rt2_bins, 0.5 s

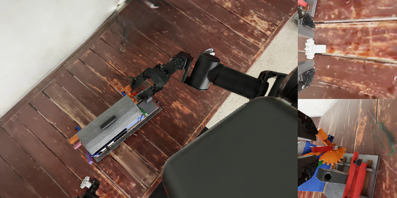R 390 -112 147, 34 67 -66, -93 15 -33, 30. L 271 327 67, 28 2 -96, -9 100 0, 45. Camera 180 48 953, 18 -20 -96, -75 -66 0

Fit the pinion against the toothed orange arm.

0 116 102 149 121 119 129 39 128 128 128 128 128 128 114
